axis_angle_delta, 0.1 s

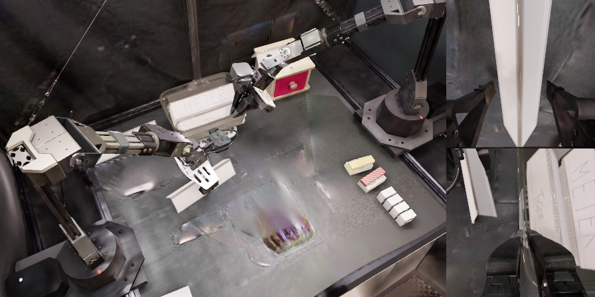R 197 -8 117, 3 71 -71, 100 -5 -1, 3. L 92 153 26, 2 -17 -99, 98 18 -1, 63. Camera -388 331 928, 50 -26 -82, -46 -89 0

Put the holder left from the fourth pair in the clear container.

right position: 0.0 0.0 0.0; rotation: 0.05 -0.55 0.83 0.1; gripper: 0.0
left position: 0.1 0.1 -0.7; rotation: -0.01 -0.13 -0.99 0.5; gripper: 6.4
